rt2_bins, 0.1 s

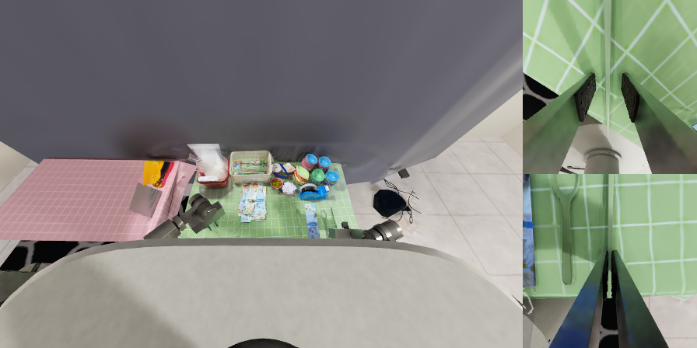R 344 -413 15, 33 -1 -94, -2 -100 0, 3. L 376 260 12, -1 0 -100, 63 -78 -1, 31. Base. Camera 64 2 973, 57 0 -82, 0 -100 1

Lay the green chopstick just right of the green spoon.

0 128 128 128 128 128 128 255 128 128 128 128 128 128 190 128 128 128
